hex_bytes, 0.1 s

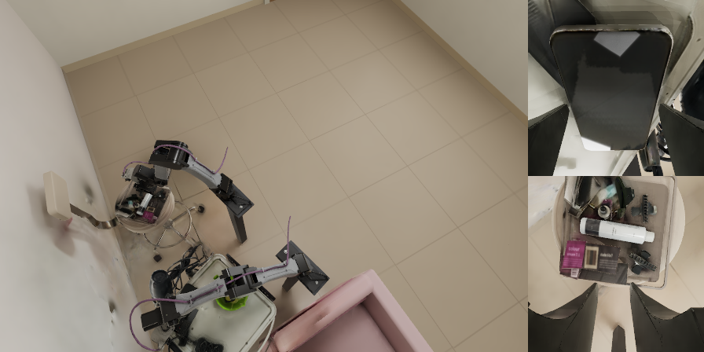R -590 1410 586, -70 71 9, 15 2 99, 30. L -325 1319 37, -15 99 -7, -89 -11 45, 86. Camera 1342, 0 91 42, 100 0 0

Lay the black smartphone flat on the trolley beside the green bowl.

800800800800800800A647FF7FA809800800800002
